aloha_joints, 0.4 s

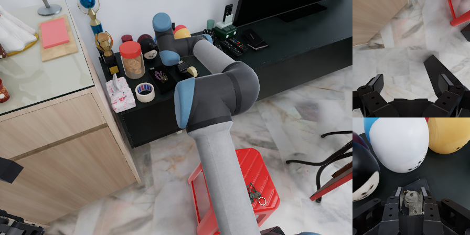R joints -193 -24 40 -136 -99 15, 969 -369 224, 44 -27 -86, -51 -86 1, 27. L joints -205 -116 116 -89 -89 17, 331 248 453, 0 2 -100, -68 -74 -1, 85. Camera 155 8 859, 52 -28 -81, -47 -88 0
[-3.578, -2.031, 2.026, -1.556, -1.551, 0.300, 1.00, -3.361, -0.426, 0.702, -2.368, -1.733, 0.268, 0.31]

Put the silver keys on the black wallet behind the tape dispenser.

[-3.578, -2.031, 2.026, -1.556, -1.551, 0.300, 1.00, -3.367, -0.363, 0.617, -2.343, -1.732, 0.274, 0.00]
